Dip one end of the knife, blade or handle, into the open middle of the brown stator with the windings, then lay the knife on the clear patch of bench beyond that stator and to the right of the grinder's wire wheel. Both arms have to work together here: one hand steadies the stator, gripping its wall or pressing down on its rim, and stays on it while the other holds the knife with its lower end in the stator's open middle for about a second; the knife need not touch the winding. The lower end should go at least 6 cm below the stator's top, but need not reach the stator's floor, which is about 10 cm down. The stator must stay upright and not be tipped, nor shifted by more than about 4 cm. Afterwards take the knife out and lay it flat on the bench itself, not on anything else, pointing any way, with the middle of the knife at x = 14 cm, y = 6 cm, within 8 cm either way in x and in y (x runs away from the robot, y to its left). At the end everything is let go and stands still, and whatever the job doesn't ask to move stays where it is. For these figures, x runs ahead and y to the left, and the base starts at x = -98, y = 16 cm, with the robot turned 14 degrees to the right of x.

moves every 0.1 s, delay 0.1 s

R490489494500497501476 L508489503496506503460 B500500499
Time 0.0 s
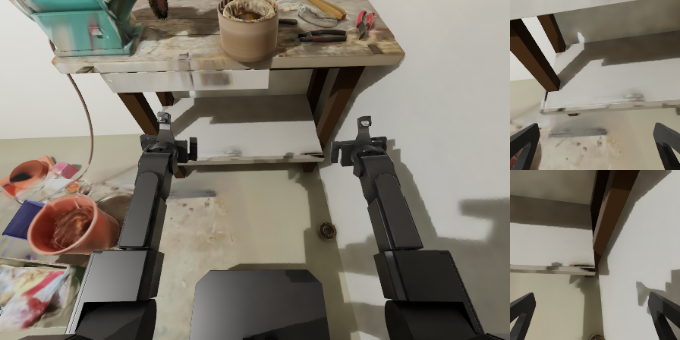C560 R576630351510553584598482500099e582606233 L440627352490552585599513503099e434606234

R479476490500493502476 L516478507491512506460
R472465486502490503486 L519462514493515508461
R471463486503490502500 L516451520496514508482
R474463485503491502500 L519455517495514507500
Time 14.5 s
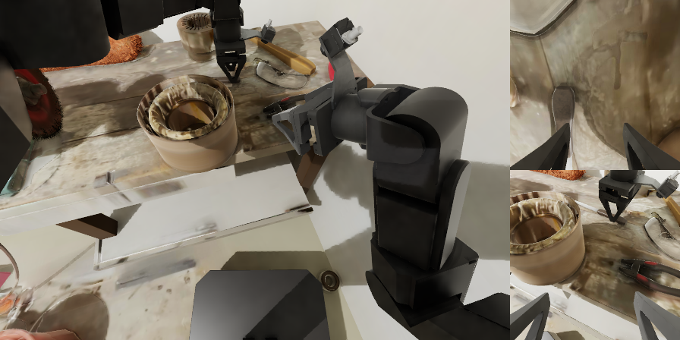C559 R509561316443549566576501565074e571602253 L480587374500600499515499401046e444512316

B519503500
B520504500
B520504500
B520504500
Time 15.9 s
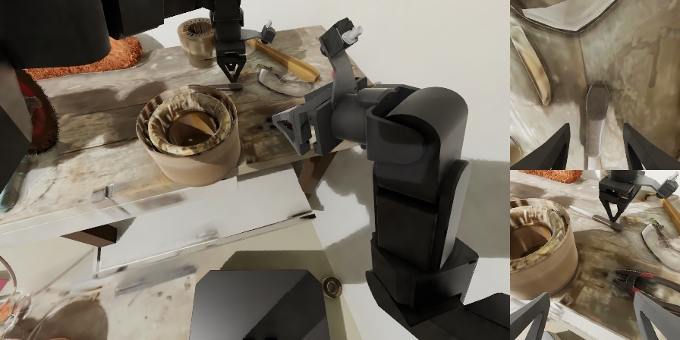C560 R518562314443549566576501565074e580603251 L487589372500600500514500401046e452514313

L480508500
L489512499
L490514498499501499500
L491515497
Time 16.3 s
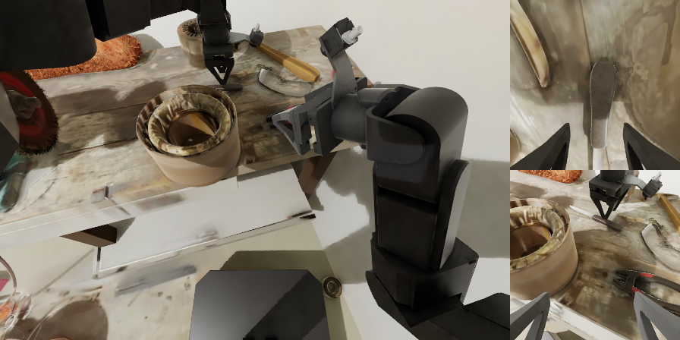C560 R518562314443549566576501565074e580603251 L482591372500600501512501401046e449514313

L491513499
L494511500
L496510499
L496512498
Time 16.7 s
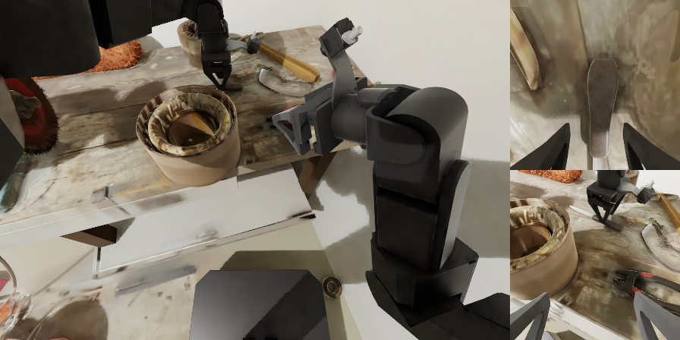C560 R518562314443549566576501565074e580603251 L480595372500600501512501401046e449517313

L497512498
L497510499
L498506499
L500503499
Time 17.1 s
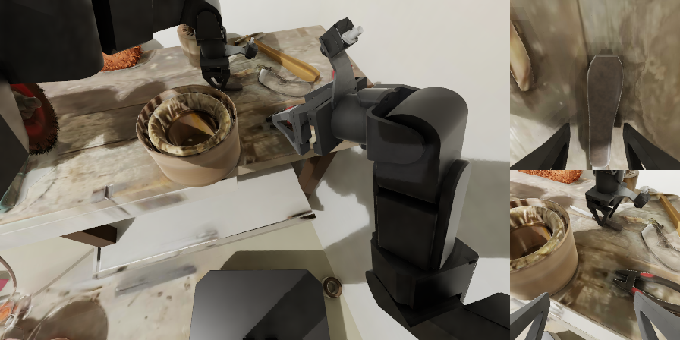C560 R518562314443549566576501565074e580603251 L479598372500600500512500401046e449518313

L500503499
L500503499
L500503499
L500502498
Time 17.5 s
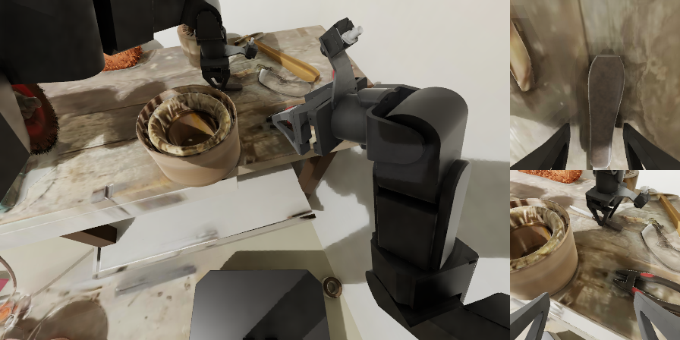C560 R518562314443549566576501565074e580603251 L479598372500600500512500401046e449518313

L500502499
hold
hold
hold
hold
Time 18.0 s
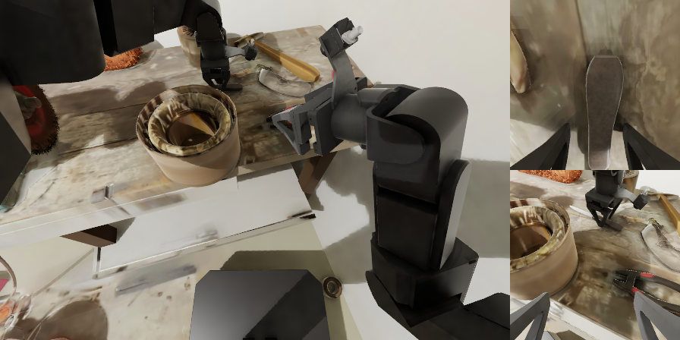C560 R518562314443549566576501565074e580603251 L479598372500600500512500401046e449519313

hold
L500500500500500500460
L500500500500500500460
L500500500500500500468
L500500500500500500479
